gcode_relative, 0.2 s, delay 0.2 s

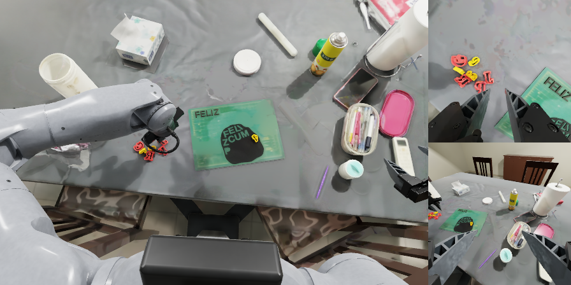R 250 -399 302, 75 30 -59, 37 -93 0, 82. L 345 158 57, 4 4 -100, 74 -67 0, 27. Camera 103 0 825, 28 2 -96, 5 -100 0

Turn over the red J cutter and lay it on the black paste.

T2 G91 G1 X1.0 Y2.8 Z-11.7 A0.1 B-0.1 C0.3 S26.8
